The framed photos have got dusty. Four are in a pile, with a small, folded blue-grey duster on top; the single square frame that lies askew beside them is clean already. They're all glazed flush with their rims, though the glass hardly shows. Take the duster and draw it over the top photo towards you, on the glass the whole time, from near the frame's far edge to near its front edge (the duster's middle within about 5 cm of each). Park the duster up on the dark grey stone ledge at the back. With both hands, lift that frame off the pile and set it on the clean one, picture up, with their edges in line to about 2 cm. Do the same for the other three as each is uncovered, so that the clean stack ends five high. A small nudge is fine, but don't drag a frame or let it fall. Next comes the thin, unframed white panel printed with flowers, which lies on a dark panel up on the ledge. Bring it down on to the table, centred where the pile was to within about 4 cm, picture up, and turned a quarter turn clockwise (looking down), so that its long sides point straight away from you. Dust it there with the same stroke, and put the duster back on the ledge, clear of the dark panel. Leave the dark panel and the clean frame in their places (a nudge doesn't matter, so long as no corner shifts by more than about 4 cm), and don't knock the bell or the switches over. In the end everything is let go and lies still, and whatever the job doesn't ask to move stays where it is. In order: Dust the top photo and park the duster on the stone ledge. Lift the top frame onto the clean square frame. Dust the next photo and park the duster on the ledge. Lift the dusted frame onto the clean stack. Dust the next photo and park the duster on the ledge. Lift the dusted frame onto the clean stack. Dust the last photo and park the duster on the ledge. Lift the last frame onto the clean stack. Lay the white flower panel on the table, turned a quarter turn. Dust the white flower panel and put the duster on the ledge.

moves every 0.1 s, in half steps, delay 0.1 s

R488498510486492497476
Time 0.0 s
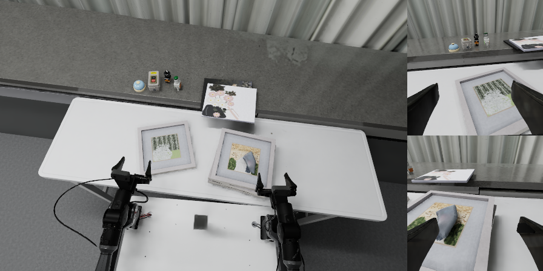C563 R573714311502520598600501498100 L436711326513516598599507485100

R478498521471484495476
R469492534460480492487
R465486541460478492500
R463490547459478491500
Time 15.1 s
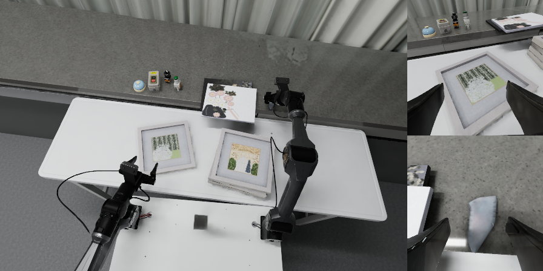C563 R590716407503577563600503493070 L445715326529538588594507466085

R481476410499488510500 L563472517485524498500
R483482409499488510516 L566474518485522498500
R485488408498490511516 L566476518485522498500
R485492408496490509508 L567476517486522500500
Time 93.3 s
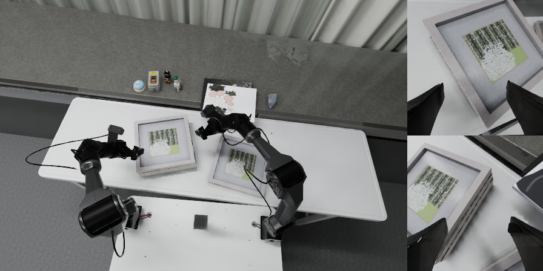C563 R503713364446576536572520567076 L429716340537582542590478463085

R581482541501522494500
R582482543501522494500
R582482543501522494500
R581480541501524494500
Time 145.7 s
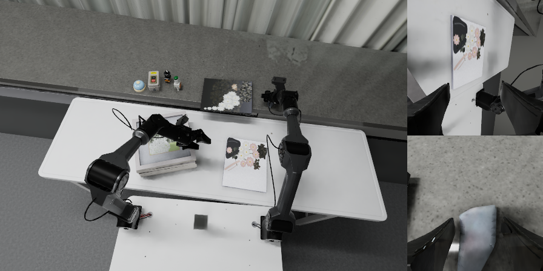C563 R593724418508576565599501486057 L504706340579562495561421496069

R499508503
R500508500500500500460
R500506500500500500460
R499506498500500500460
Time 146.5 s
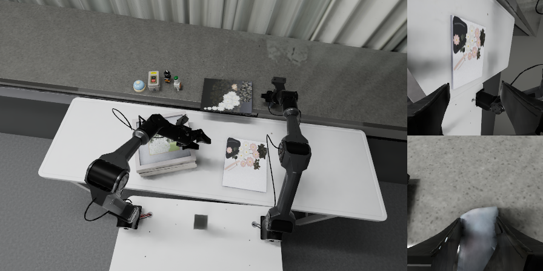C563 R593725418508575566599501486039 L504706340579562495561421497069

R486460474497498499490
R472460449499494498490
R463460434502492499490
R460468429503490498490
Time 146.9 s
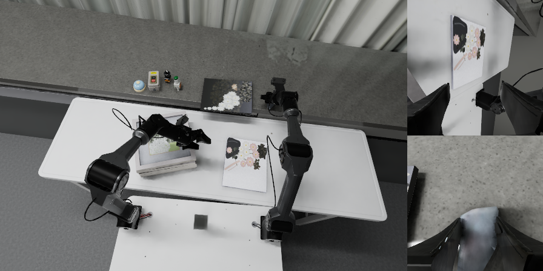C563 R591723414508577564599500487039 L504706340579562495561421497069

R456478431505490497490
R456488431505488497490
R455496432505488497490
R456506433503488498490
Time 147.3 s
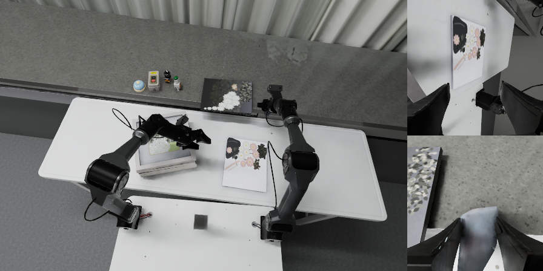C563 R583719399505576565600500493039 L504706340579562495561421497069

R452516436503488498490
R453522437501488497490
R451532441501486497490
R450538444500486500490
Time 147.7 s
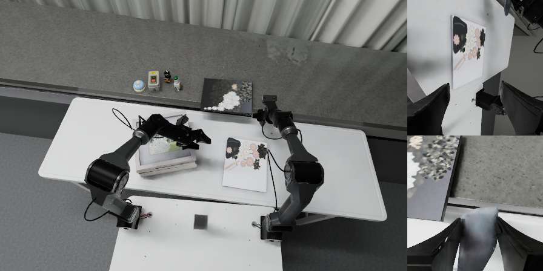C563 R575720387501576565600499500039 L504706340579562495561421497069

R450544447500486500490
R449552449500486500490
R448558452498486501490
R450560454498488501490
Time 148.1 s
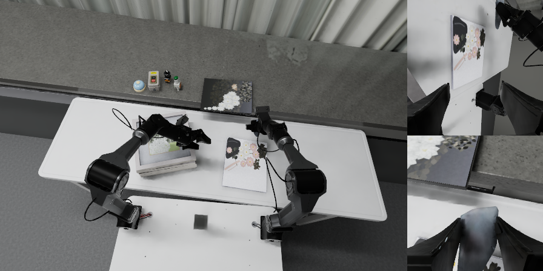C563 R567726377496575566600498508039 L504706340579562495561421497069

R453562456497488502490
R459558462497490502490
R466554469498490501490
R473546477498494501490
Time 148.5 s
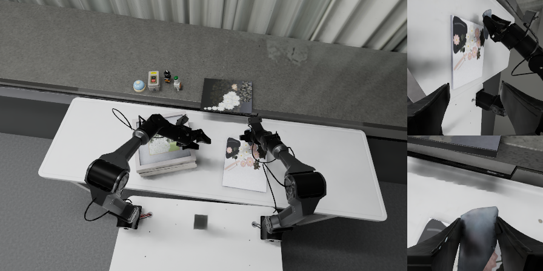C563 R560733370492576565599499514039 L504706340579562495561421497069

R478540481498494501490
R485532488
R489530490
R492530491
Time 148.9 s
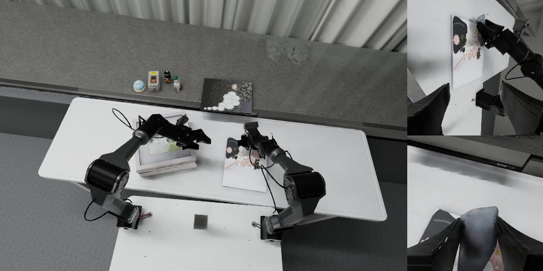C563 R556737366488575565598500518039 L504706340579562495561421497069

R491532489496498500490
R491532489
R491532489
R491532489496498500490
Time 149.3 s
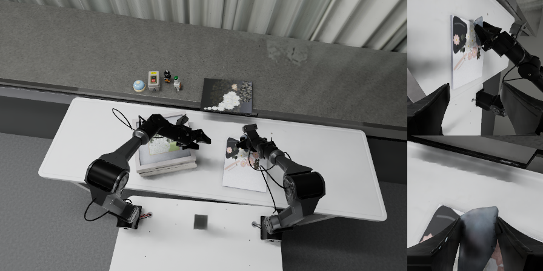C563 R555739364487575565598500519039 L504706340579562495561421497069

R494530490
R497526495
R499524498
R500522500
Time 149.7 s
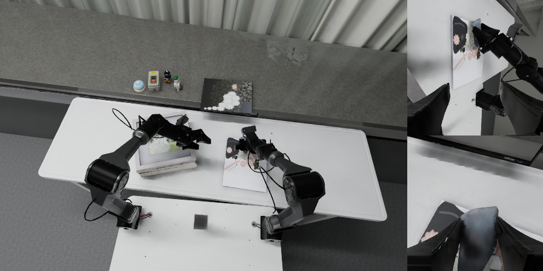C563 R554740363487575565598500520039 L504706340579562495561421497069

R500522500
R499522498
R499522498
R499516498
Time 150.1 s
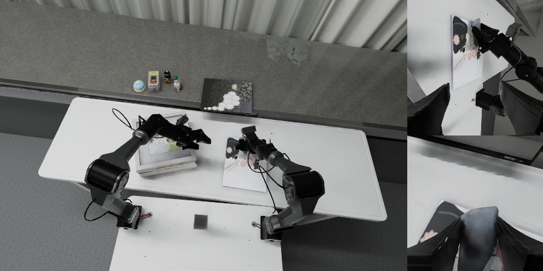C563 R554741363487575564598500520039 L504706340579562495561421497069

R500510500
R500504500
hold
hold
